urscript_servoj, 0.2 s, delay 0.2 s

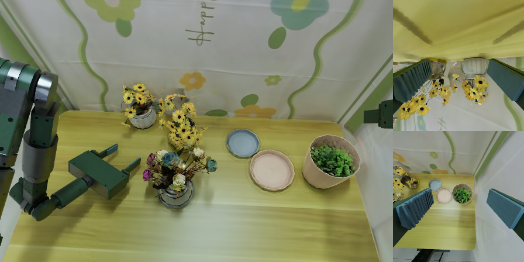R joints 92 113 -97 -109 36 -44 158, 386 -363 403, 56 2 -83, 4 -100 0, 86. L joints -28 101 111 -138 36 91 -10, 466 231 39, 78 -44 -45, 49 87 1, 86. Camera 64 -17 818, 55 3 -84, 6 -100 0
servoj([1.5987, 1.9679, -1.6926, -1.9092, 0.6239, -0.7719, 2.7505]) # right
rq_move(0) # right
servoj([-0.4853, 1.7635, 1.9386, -2.4034, 0.6265, 1.5925, -0.1770]) # left
rq_move(0) # left

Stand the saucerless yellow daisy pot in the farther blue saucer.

servoj([-0.4598, 1.7546, 1.7007, -2.2973, 0.2371, 1.5009, -0.1113]) # left
